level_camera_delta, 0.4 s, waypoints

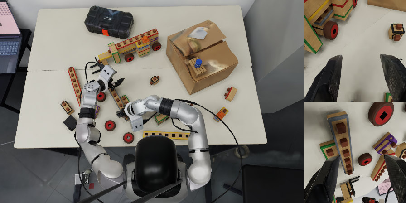R -138 928 262, -47 87 13, -81 -37 -45, 55. L -168 921 438, 61 49 62, 72 0 -70, 47. Camera 1034, -1 95 32, 100 1 0

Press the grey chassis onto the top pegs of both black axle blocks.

R499539509538501473501 L500500500500500500502
